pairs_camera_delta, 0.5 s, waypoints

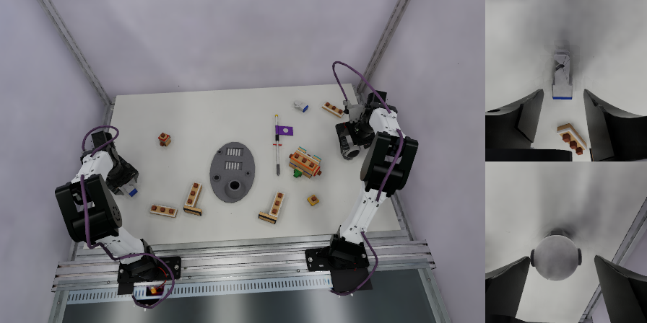R 428 -54 1091, -3 23 97, 97 -23 9, 94. L -422 88 1034, -22 33 92, 63 -67 39, 57. Camera 974, -1 -51 -86

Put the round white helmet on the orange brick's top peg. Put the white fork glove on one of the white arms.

R: position x=-4 y=+9 z=+16 rotation rx=-1.4 ry=+0.5 rz=-0.1 grip=-1 | L: position x=+2 y=+14 z=+15 rotation rx=-2.0 ry=+1.2 rz=+0.4 grip=+1
